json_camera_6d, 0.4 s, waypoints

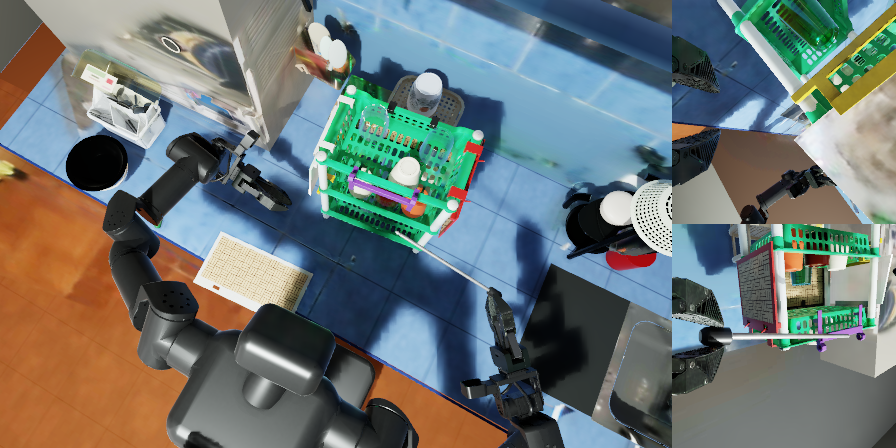R 367 168 1028, -23 -97 2, 10 -4 -99, 20. L -142 -50 1290, 81 57 10, -17 39 -91, 40. Camera 1435, 0 -27 -96
{"right": {"position": [0.367, 0.168, 1.028], "rotation": [-0.967, 0.232, -0.105, 0.098, -0.042, -0.994], "gripper": 0.020}, "left": {"position": [-0.142, -0.050, 1.290], "rotation": [0.558, -0.720, -0.413, -0.165, 0.391, -0.905], "gripper": 0.040}}

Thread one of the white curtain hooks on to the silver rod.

{"right": {"position": [0.346, 0.128, 0.991], "rotation": [-0.912, 0.405, 0.064, -0.095, -0.056, -0.994], "gripper": 0.000}, "left": {"position": [-0.164, -0.071, 1.340], "rotation": [0.780, -0.375, -0.500, -0.165, 0.648, -0.743], "gripper": 0.041}}
